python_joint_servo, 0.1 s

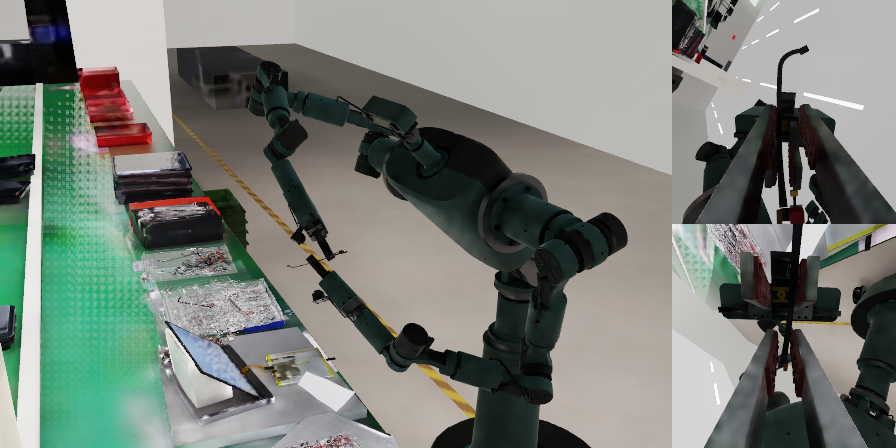R joints 64 68 150 104 153 -24 -118, 567 -33 278, -12 77 -63, -50 -59 -63, 8. L joints -120 -110 128 -113 -86 42 -41, 598 -37 260, 29 -82 50, 54 57 62, 16. Base. Camera 1196 1273 875, -42 -84 -34, -90 44 0
right.servo_j([1.118, 1.189, 2.618, 1.818, 2.675, -0.423, -2.057])
right.gripper.move(0.008)
left.servo_j([-2.086, -1.918, 2.237, -1.975, -1.504, 0.733, -0.721])
left.gripper.move(0.016)
base.move(0.000, 0.000, 0.000)

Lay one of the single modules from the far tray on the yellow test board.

right.servo_j([1.118, 1.188, 2.618, 1.819, 2.674, -0.423, -2.058])
right.gripper.move(0.034)
left.servo_j([-2.086, -1.918, 2.237, -1.975, -1.503, 0.732, -0.722])
left.gripper.move(0.009)
